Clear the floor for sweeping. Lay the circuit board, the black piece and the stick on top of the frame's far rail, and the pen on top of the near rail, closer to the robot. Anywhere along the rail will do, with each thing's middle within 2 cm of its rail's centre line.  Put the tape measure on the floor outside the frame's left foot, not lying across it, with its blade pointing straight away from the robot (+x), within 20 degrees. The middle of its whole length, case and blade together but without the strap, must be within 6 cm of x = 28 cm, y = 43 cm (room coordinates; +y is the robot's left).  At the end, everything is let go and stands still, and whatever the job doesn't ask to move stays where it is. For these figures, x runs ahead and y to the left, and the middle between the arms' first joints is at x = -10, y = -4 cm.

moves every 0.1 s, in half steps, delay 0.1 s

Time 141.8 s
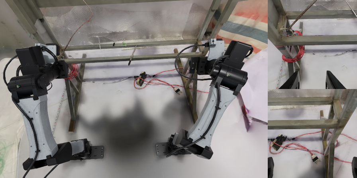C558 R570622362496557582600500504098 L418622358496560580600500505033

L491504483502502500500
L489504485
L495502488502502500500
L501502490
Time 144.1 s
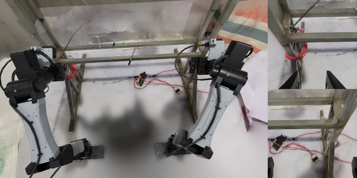C558 R570622362496557582600500504098 L416623355496559581600500505033

hold
hold
hold
hold
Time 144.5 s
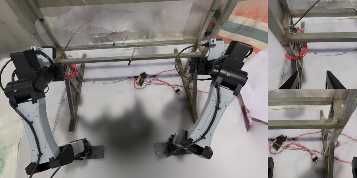C558 R570622362496557582600500504098 L416623355496559581600500505033

hold
hold
hold
hold
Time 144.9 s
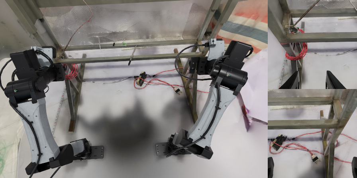C558 R570622362496557582600500504098 L416623355496559581600500505033

done
